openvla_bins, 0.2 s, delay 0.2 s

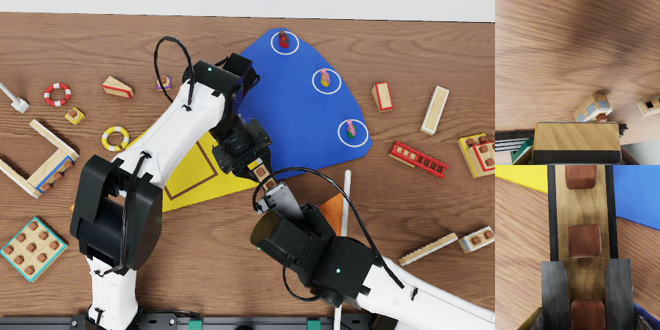R 82 97 780, -9 -28 95, 82 -56 -9, 39. L 26 14 807, 47 59 65, 82 -57 -8, 31. Camera 893, 3 -36 -93

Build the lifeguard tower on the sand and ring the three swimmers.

128 128 128 128 128 128 86 130 131 127 128 128 128 68
